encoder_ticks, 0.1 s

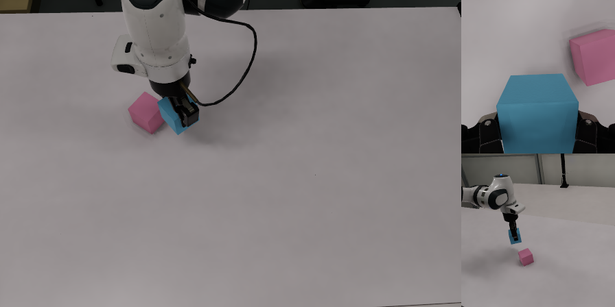R joints 9 16 -11 -102 4 118 46, 631 -13 118, -2 1 -100, -77 -64 1, 59. Camera 1064 105 837, -43 0 -90, -4 100 1
2148,2236,1920,890,2093,3387,2572,59

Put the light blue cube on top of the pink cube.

2113,2176,1893,808,2084,3418,2508,19
